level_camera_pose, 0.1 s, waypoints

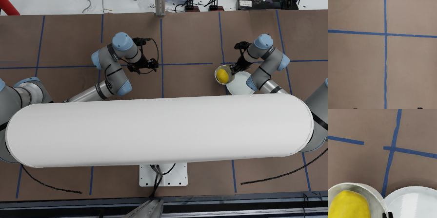R 389 1352 645, -24 97 -7, 94 25 22, 5. L -103 1204 586, 28 96 0, 96 -28 2, 88. Camera 1437, -1 95 30, 100 1 0
R597838411476597493594525522005 L474801396528596500596472502088

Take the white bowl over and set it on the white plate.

R622840406474596492593527526000 L474801396527596500596473501088
